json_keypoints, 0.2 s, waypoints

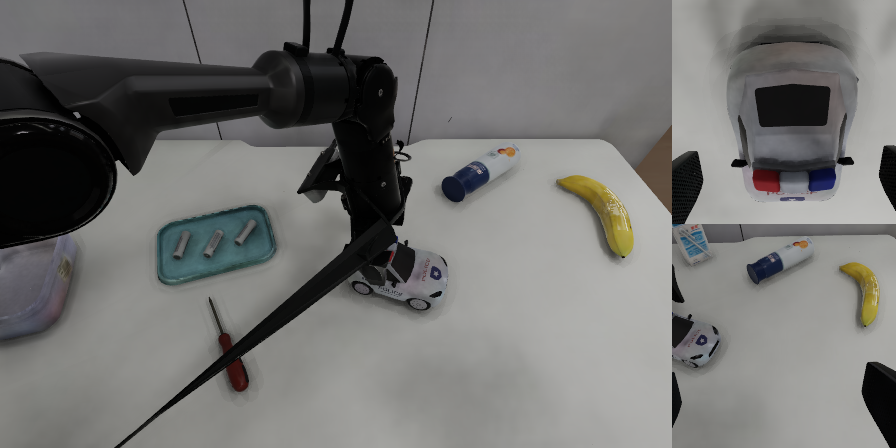R 115 -303 264, 84 7 -54, 5 -100 -5, 100. L 305 -90 78, -8 -24 -97, 94 -35 0, 100. Camera 3 -15 465, 66 -2 -75, -2 -100 1
{"right": {"points": [14.2, -311.5, 329.5, 111.3, -243.1, 267.3, 117.8, -362.5, 261.3]}, "left": {"points": [314.9, -61.3, 194.6, 361.2, -110.2, 78.6, 248.7, -68.8, 78.2]}}

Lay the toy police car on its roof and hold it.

{"left": {"points": [313.7, -66.9, 174.9, 361.0, -115.3, 59.1, 248.7, -73.7, 57.8]}}
